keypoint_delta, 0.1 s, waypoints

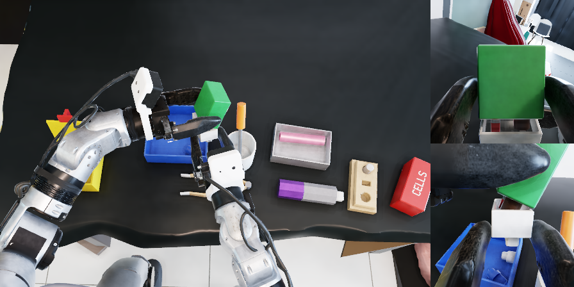R -13 602 260, -28 10 95, 96 7 27, 30. L -14 558 293, 96 7 28, 29 -31 -91, 52. Camera 740, 0 92 38, 100 0 0

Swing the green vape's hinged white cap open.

R512502502500511496476489496 L505486506495532503501524481
